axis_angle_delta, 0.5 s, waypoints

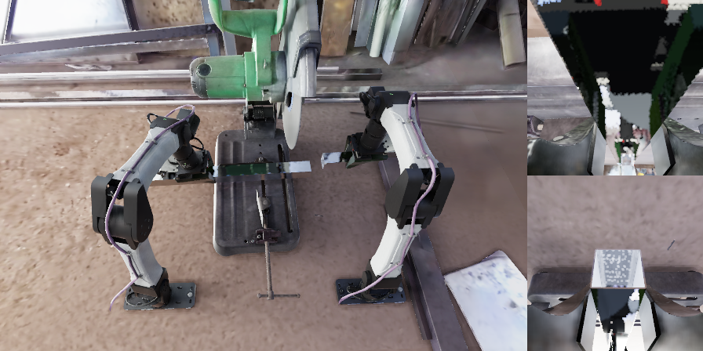R 367 -272 159, -2 0 -100, -100 -4 2, 39. L 341 169 120, 0 -16 -99, 100 4 0, 39. Camera -121 23 910, 50 -2 -86, -3 -100 1

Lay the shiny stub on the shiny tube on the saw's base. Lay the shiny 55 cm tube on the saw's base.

right position: 0.3 0.1 0.1; rotation: 0.94 -0.33 0.01 0.6; gripper: 0.0
left gripper: 0.0
